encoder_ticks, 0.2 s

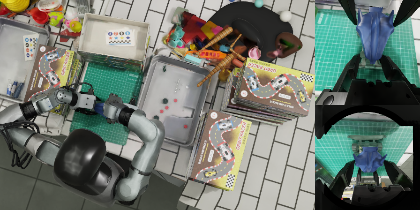R joints -125 -24 91 -3 -98 -58 -24, 209 53 49, -5 16 -99, -98 -19 2, 70. L joints -15 85 -14 -36 -46 32 -42, 200 117 16, 15 -65 -75, -97 -23 1, 47. Camera 143 -160 1256, 13 5 -99, 41 -91 0
625,1775,3089,2015,933,1388,1778,70,1875,3020,1884,1644,1529,2410,1572,47

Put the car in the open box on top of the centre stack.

621,1774,3089,2017,930,1389,1779,54,1875,3020,1884,1644,1529,2410,1572,36
